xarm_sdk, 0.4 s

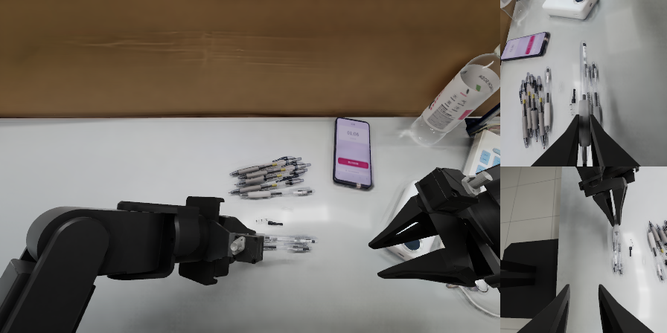R 436 -59 184, -11 66 -75, 98 -3 -18, 29. L 493 82 76, 16 -74 -65, -93 11 -34, 11. Camera 384 106 485, 48 -7 -87, -5 -100 5
right.set_servo_cartesian([436.1, -59.2, 183.6, -166.8, -40.1, 79.7])
right.set_gripper_position(248)
left.set_servo_cartesian([493.1, 82.5, 75.8, -152.2, -42.3, -116.0])
left.set_gripper_position(91)

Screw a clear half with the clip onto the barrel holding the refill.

right.set_servo_cartesian([436.8, -61.7, 184.9, -167.4, -39.5, 80.2])
right.set_gripper_position(252)
left.set_servo_cartesian([514.2, 79.8, 62.3, -167.6, -45.1, -104.9])
left.set_gripper_position(44)
